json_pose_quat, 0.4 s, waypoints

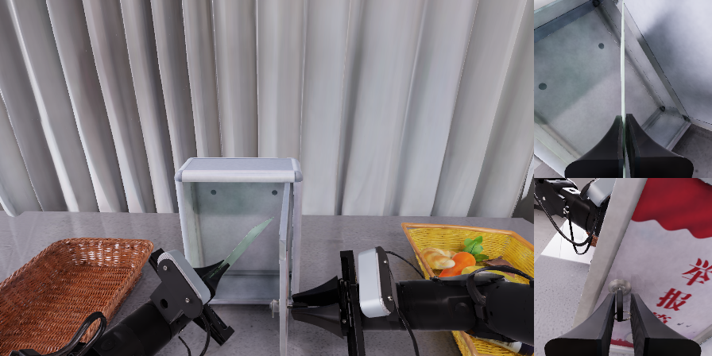R 322 -57 145, 22 95 -24, 94 -14 32, 13. L 402 60 146, 84 -54 -4, -47 -70 -53, 2. Camera 20 -5 461, 92 -2 -38, -2 -100 0
{"right": {"position": [0.322, -0.057, 0.145], "rotation": [0.298, -0.527, -0.583, -0.542], "gripper": 0.013}, "left": {"position": [0.402, 0.060, 0.146], "rotation": [0.003, 0.609, -0.385, 0.693], "gripper": 0.002}}

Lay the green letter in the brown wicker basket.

{"right": {"position": [0.322, -0.057, 0.144], "rotation": [0.294, -0.526, -0.583, -0.545], "gripper": 0.000}, "left": {"position": [0.351, 0.098, 0.164], "rotation": [-0.013, 0.577, -0.420, 0.700], "gripper": 0.000}}
